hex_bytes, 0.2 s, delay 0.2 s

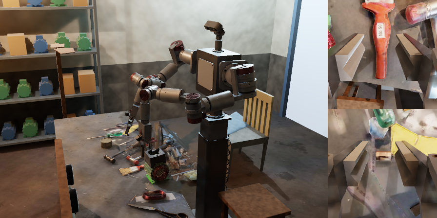R -244 863 1939, -34 94 0, 1 0 100, 32. L -104 834 1528, -2 100 -3, -45 1 90, 37. Camera 899, 0 34 94, 100 0 0

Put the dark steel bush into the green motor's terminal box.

7F2807821800800800A2A80C80176A800800800895
